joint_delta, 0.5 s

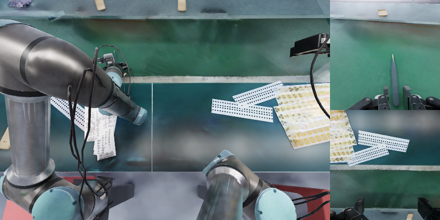R joints 46 -128 110 -95 -70 -41, 371 -356 443, 50 -1 -87, 0 100 -1, 88. L joints 64 -46 124 -212 -58 153, 669 282 15, 77 20 -60, 25 -97 0, 28. Camera 76 0 769, 39 1 -92, 1 -100 -1

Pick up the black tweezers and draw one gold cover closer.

L501507497495499500501
